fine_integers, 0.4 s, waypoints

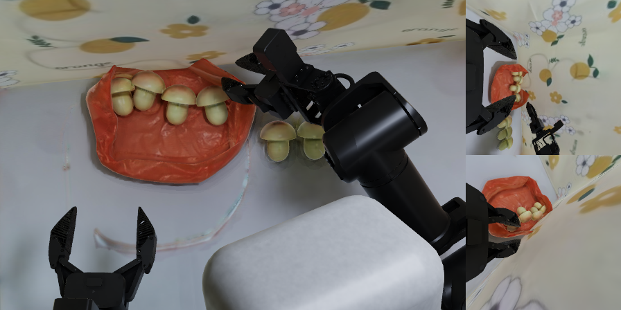R 493 0 132, 54 51 -67, 69 -72 0, 34. L 272 223 238, 96 -14 -24, -15 -99 0, 92. Camera 119 55 1105, 22 -3 -97, -14 -99 0
49262,40,13239,-24375,-9742,-10848,3444,27176,22299,23780,23974,-1737,18716,9240

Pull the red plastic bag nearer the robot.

51433,1970,8804,-24001,-10345,-10675,3365,27176,22299,23781,23974,-1737,18716,9240
